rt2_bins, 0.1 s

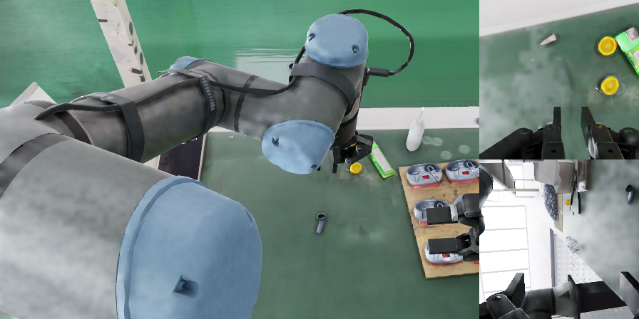R 347 -169 151, 2 98 -20, -1 -20 -98, 87. L 523 -48 46, 6 0 -100, -19 -98 -1, 21. Camera -1 2 879, 54 10 -84, 5 -100 -9

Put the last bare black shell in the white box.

0 128 128 128 128 128 128 0 113 130 127 129 130 121 193
